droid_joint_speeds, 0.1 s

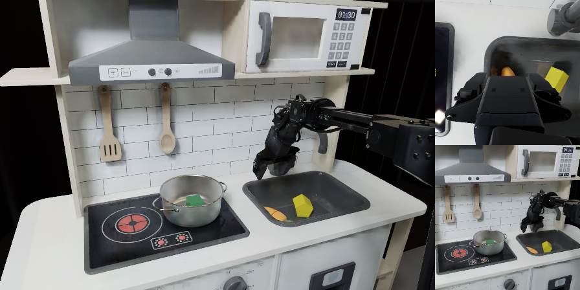R joints -11 7 2 4 58 -13, 378 -67 67, 39 -1 -92, 1 -100 1, 49. Camera -100 287 356, 84 -40 -38, -42 -91 3

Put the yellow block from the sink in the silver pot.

[-0.68, 0.40, -0.33, 0.92, 0.50, -2.56, 0.00]
